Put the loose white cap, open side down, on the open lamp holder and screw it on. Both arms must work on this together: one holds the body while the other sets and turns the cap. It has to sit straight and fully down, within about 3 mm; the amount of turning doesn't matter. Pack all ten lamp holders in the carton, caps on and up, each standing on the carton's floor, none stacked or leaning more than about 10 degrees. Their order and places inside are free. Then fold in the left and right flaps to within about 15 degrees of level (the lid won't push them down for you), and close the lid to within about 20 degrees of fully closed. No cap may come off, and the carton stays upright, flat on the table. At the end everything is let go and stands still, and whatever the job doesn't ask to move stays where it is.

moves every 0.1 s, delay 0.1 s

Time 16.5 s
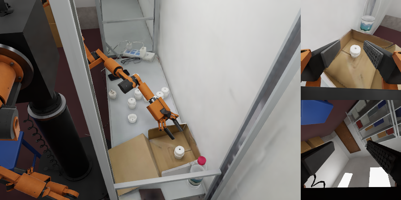C546 R344737358404505528474449418073e361690337 L537722402560556443431500428055e429681502

L473504563501496500500
L473503562500497500500e460521541
L472505563500497501500e457518539
L472505562500496501500
L473505562501496500500
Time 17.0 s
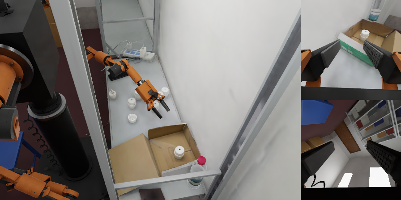C546 R344737358404505528474449418073e361690337 L523722435563556446435500424055e410691526

L473505562500497500500
L472506562500497500500
L472506563500497500500
L472505561500497501500
L473505562501496501500
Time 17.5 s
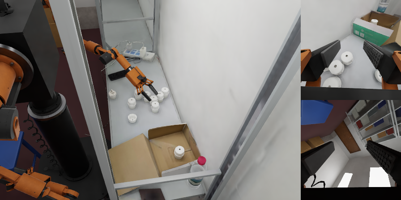C546 R344737358404505528474449418073e361690337 L509724467566556450440500420055e390689551

L473505562501496500500
L472505562500497500500
L472505562500497500500
L472505561500497500500
L472505561500497501500
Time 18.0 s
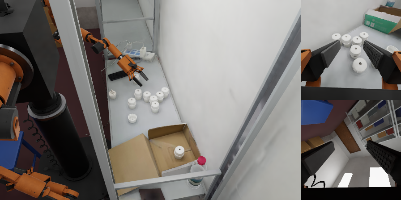C546 R344737358404505528474449418073e361690337 L495726500569556455445500416055e370676574

L472505562501497501500
L475504554501497500500
L478504547
L484503531500499501500
L490502520
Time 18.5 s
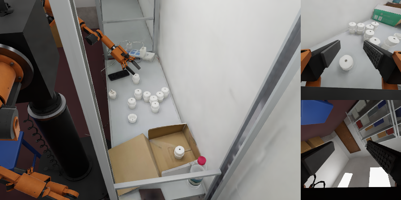C546 R344737358404505528474449418073e361690337 L484728528571557458449500414055e357655590

L496501508
L499500503
hold
hold
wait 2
L501509501500499500518e500507496
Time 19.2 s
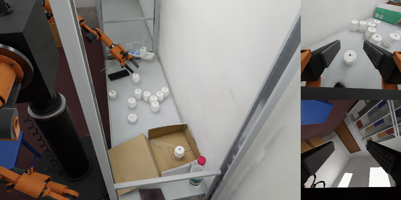C546 R344737358404505528474449418073e361690337 L482728531571557458450500414055e356651592

L503518502500499500518e503511495
L503527501500500500514
L503531501500500499505
L501526501
L500518500
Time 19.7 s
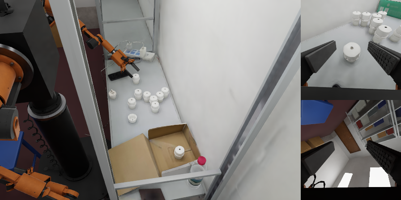C546 R344737358404505528474449418073e361690337 L482740532571557459451500413071e358656590

L500509500
L500502499
hold
hold
L500500500500500500460
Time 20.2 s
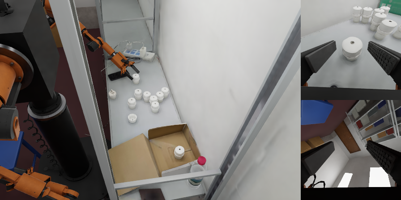C546 R344737358404505528474449418073e361690337 L482744532571557459451500413071e359658588

L500500500500500500460
L500500500500500500468
L500500500500500500485
L500491500500500500485
L500481500500500500485
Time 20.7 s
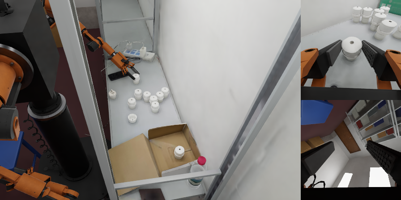C546 R344737358404505528474449418073e361690337 L483743532571557459451500413046e359658589

L503467490500501500490
L506458481
L512466461500503500490
L516479445500504500490e519529484
L520483436499504500490
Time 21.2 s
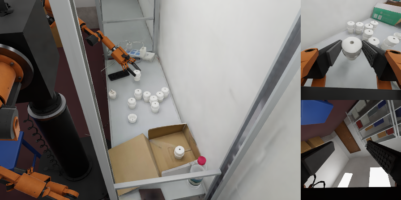C546 R344737358404505528474449418073e361690337 L486728520570558457448500415046e360660587

L522486434500505499490
L522487433500505499490
L522487433499504499490
L521487433499504500490
L521487433500504500490
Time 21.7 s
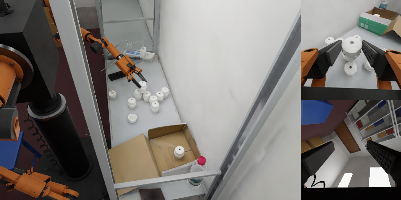C546 R344737358404505528474449418073e361690337 L496721485566557451441499419046e377679570

L522487433500505499490
L521486432499505499490
L521486432499504500490
L521487432500504500490
L521487432500505499490
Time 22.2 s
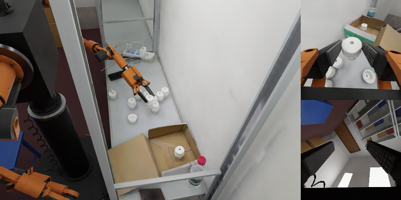C546 R344737358404505528474449418073e361690337 L506716450562557446434499424046e398690544

L521488433500505499490e531506438
L521490432500504500490e526504433
L520492431499504500490
L521494433499504500490
L520496433499505500490e524487443
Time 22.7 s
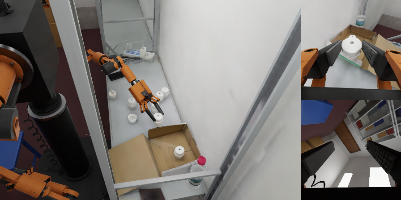C546 R344737358404505528474449418073e361690337 L516712415557558442429500430046e415690514

L519496434499505499490e522484445
L518498435499504500490
L514511452
L510521467500502500490
L504523484
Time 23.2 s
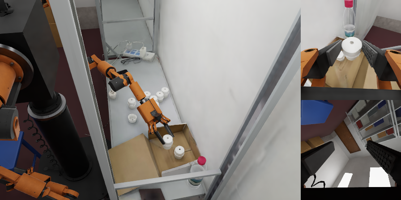C546 R344737358404505528474449418073e361690337 L525715385553557437424500435046e425682491

L501518495
L500509500
L500503500
hold
hold
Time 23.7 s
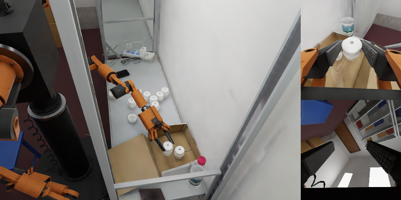C546 R344737358404505528474449418073e361690337 L525721383553557437423500436046e425682488

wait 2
L501508504
L502516508
L501530506
L500540503
L499537501
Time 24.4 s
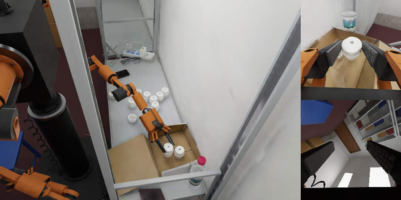C546 R344737358404505528474449418073e361690337 L526730385553557437423500436046e425682489

L499528500
L499520500
L500516500
L500508500
hold
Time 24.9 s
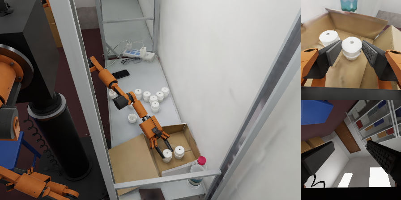C546 R344737358404505528474449418073e361690337 L526742385553557437423500436046e424683487

hold
hold
L500500500500500500514
L500500500500500500510
L500500500500500500508
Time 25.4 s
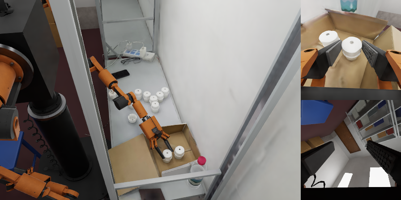C546 R344737358404505528474449418073e361690337 L526742385553557437423500436050e424683487

hold
L500492500
L500483500
L499467504
L498454508
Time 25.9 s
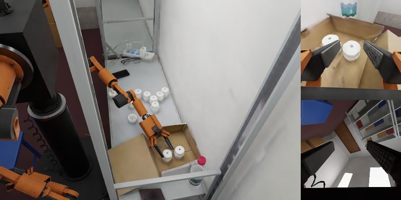C546 R344737358404505528474449418073e361690337 L526737385553557437423500436054e423683489

L494460525501499502500
L490471540503498503500
L487488555504497504500
L485497561504497504500
L484504566505497504500
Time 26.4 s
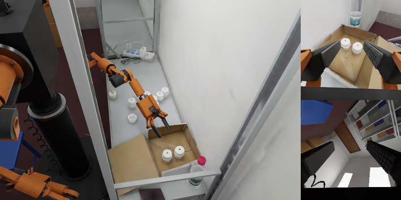C546 R344737358404505528474449418073e361690337 L522721403552561441425499434054e422686503

L484503564505497504500
L484504565505497505500e481508534
L484505564504497505500e480507532
L483506563504497505500
L484507565505497504500
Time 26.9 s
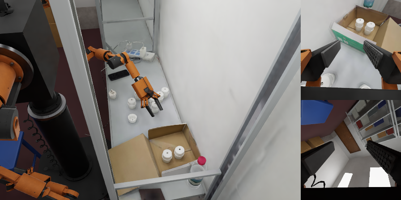C546 R344737358404505528474449418073e361690337 L514723437550570449429499429054e414690524

L484507565504497504500
L484507564504497504500
L484507564505497504500
L484506564505497505500
L486506557504497504500
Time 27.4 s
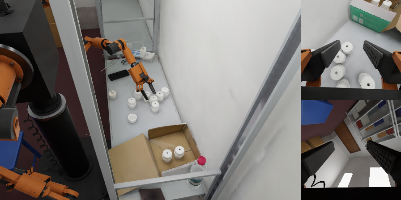C546 R344737358404505528474449418073e361690337 L506726471547578458433500426054e406687546

L488505548503498503500e484491527
L492504532502499502500
L495502520501499502500
L497501508
L500500503
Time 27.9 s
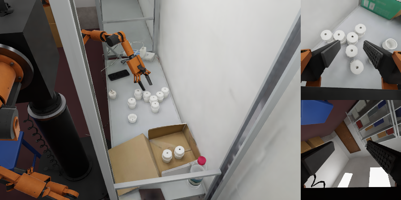C546 R344737358404505528474449418073e361690337 L501729489544581462435500424054e400683557

hold
hold
hold
L500510498500500500519
L501520498500500500519
L500530498500500500514
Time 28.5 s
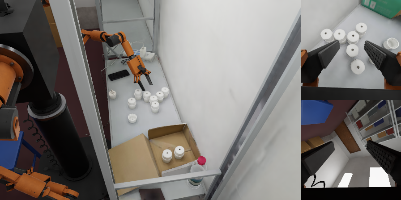C546 R344737358404505528474449418073e361690337 L501731490544581462435500424063e399683557

L500535498500499500505
L500529499
L500522499
L500511499
L499503500
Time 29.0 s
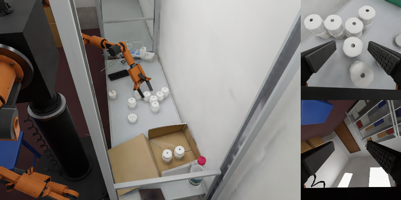C546 R344737358404505528474449418073e361690337 L502745489544582463436500423071e396687554

hold
hold
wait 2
L500500500500500500460
L500499500500500500460
L500500500500500500468
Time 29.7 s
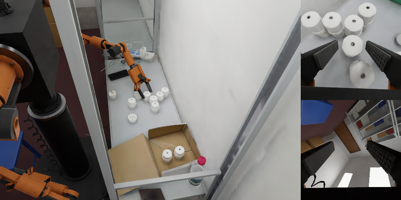C546 R344737358404505528474449418073e361690337 L501745489544582463436499423055e396687554

L500500500500500500485
L500491501500500500485
L499483501500500500485
L499466499
L501452498
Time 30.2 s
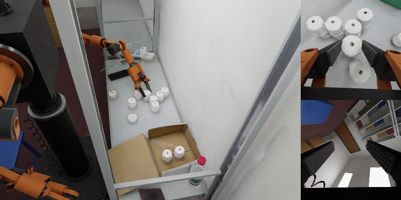C546 R344737358404505528474449418073e361690337 L501740489544582463436499423046e397686554

L507458484500502499490
L511469469500503499490
L516478451500505500490
L522483441500505500490
L523484436500505499490
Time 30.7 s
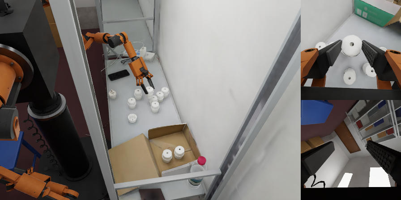C546 R344737358404505528474449418073e361690337 L506723473542582460432499426046e411683547

L522485437500505499490
L522485437500505500490
L522485437500506500490
L522485436500506499490
L522487436500505500490e527484446
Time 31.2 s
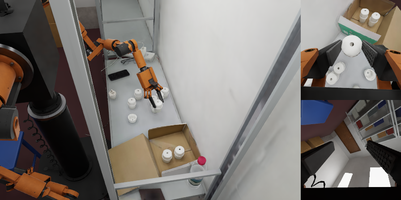C546 R344737358404505528474449418073e361690337 L517717441538582457426500433046e431678523

L521490435499505500490e525481446
L521492435499505500490
L520497439500505500490
L520498440499505499490
L514511457500504499490
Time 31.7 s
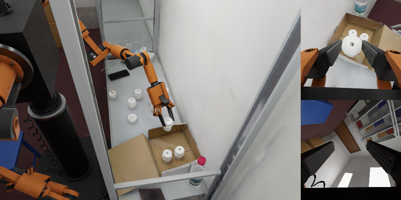C546 R344737358404505528474449418073e361690337 L528714408534582454420500440046e443667498

L509522471e507485479
L504523486e504493492
L500519496
L501509500
hold
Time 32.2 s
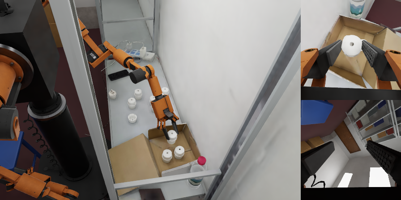C546 R344737358404505528474449418073e361690337 L531723398534582453418500442046e446661489

hold
hold
hold
L499508501
L498517502
L498530502
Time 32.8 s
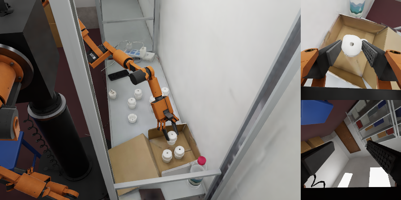C546 R344737358404505528474449418073e361690337 L531725398534581453418500442046e445662489

L499539501
L499535501
L499527500
L500520500
L500515499
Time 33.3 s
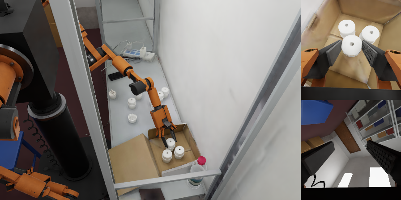C546 R344737358404505528474449418073e361690337 L531742399534582453418501442046e443664487

L500507499
hold
hold
hold
L500500500500500500514
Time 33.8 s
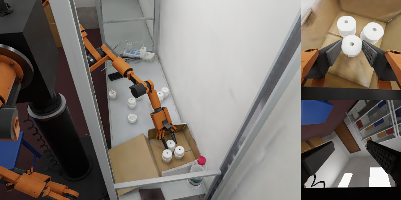C546 R344737358404505528474449418073e361690337 L531744398534581453418501442046e443664486

L500500500500500500510
L500500500500500500509
hold
L500490500
L500481500
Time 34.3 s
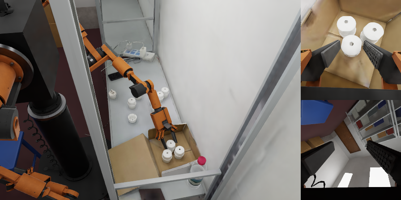C546 R344737358404505528474449418073e361690337 L531744398534582453418501442054e443664487

L500465506500498500500
L500453512500496500500
L501461532500488500500
L501474550500480500500
L500490563501475499500
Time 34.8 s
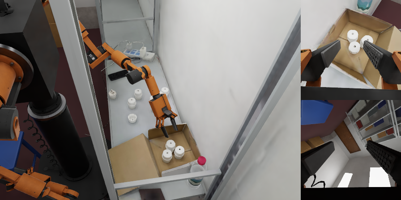C546 R344737358404505528474449418073e361690337 L531725407540581457427499431054e442668495

L499500569501473499500
L498506572501472500500
L499505571500472500500
L499506570500472500500
L499507570501472500500
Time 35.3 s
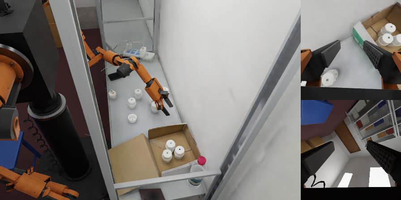C546 R344737358404505528474449418073e361690337 L531725444555581482471499404054e430681506

L498506570501472500500
L498506570500471500500
L498506570500472500500
L498506569501472500500e499500510
L499505559501476500500e504497511
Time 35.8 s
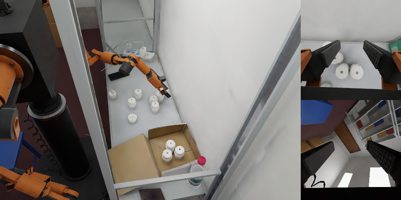C546 R344737358404505528474449418073e361690337 L531728480556582513524499403054e423686509

L500504550500481500500
L500502533500487500500
L499501520500492500500
L500501509500496500500
L500500502e504497506
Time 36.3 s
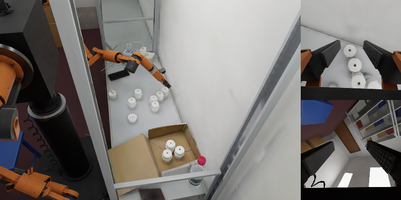C546 R344737358404505528474449418073e361690337 L531730500551582527549499413054e424685512

Le503497506
hold
hold
hold
L499509501500500500519
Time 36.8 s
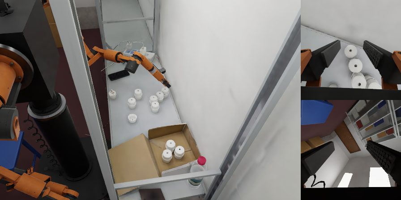C546 R344737358404505528474449418073e361690337 L531730500550582528550499413054e424685513

L498518502500500500519
L498526501500500500514
L498531500500500500505
L498526501e497501506
L499520501e500500507
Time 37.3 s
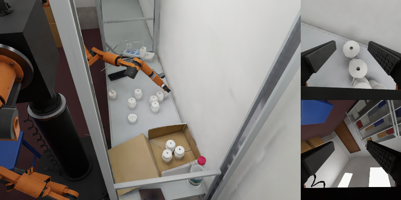C546 R344737358404505528474449418073e361690337 L530741501550582528550499413071e422686514

L500510500
L500502500
hold
hold
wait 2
L500500500500500500460
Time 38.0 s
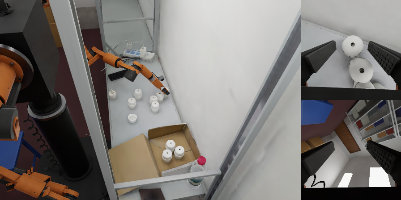C546 R344737358404505528474449418073e361690337 L530745501550582528550499413071e421687515

L500500500500500500460
L500500500500500500467
L500500500500500500485
L502491502500500500485
L503484503500500500485
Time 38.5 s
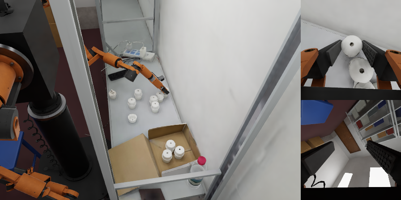C546 R344737358404505528474449418073e361690337 L530745501550582528550499413046e422686516

L502467501e511492507
L500453498500501500490e514490507
L500457484500508500490
L498469471500514500490
L495480453500521500490
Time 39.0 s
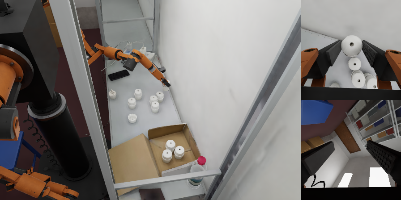C546 R344737358404505528474449418073e361690337 L530726497552582524543499410046e426683518

L493487440500527500490
L492489435500529500490
L492489435499529500490
L492489434499529500490e502500488
L492488435500529500490e504499483
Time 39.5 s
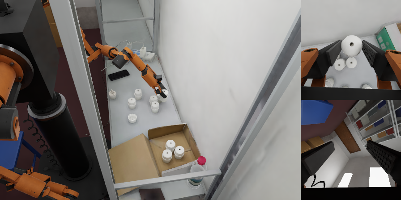C546 R344737358404505528474449418073e361690337 L526719465557582496493500400046e428682518

L492488432499529500490
L491489433499529500490
L492490434499530500490
L492491434500530500490e517486478
L492493434500530500490e517485471
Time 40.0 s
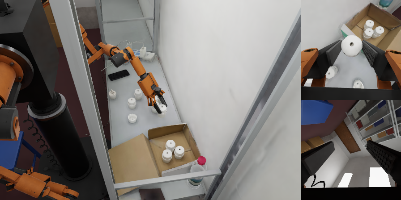C546 R344737358404505528474449418073e361690337 L520714430546582466441501420046e435676512

L491495431499529501490
L493498437499527501490
L493499441499526500490
L495512458499518500490
L497523472499511500490
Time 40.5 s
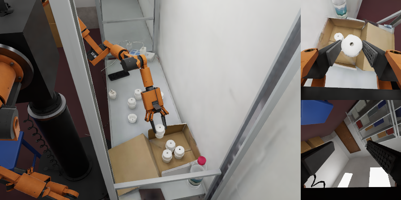C546 R344737358404505528474449418073e361690337 L516714398524582447409501459046e445666498

L499522486500505500490
L499516495
L499509499
L500503500
hold
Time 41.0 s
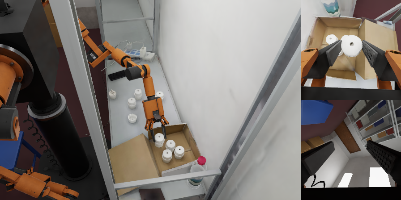C546 R344737358404505528474449418073e361690337 L516723394520582446406500465046e445664493

hold
L500509501
L500517503
L499530503
L498540501
L498537500
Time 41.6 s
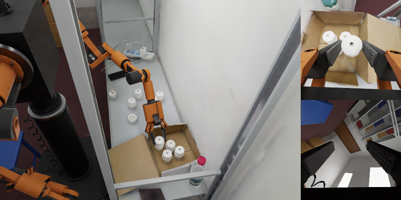C546 R344737358404505528474449418073e361690337 L516732394521582446406501465046e443666493

L499529499
L499520500
L499515500
L500508500e496502494
L500502499e497502495
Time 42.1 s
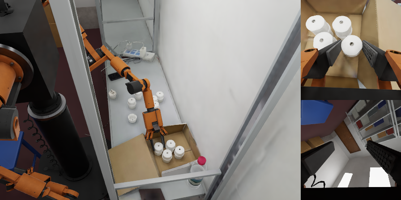C546 R344737358404505528474449418073e361690337 L516744394521582446406501465046e441668491

hold
hold
hold
R507502503501499498500 L500500500500501500514
R515503505502498496500 L500500500500501500510
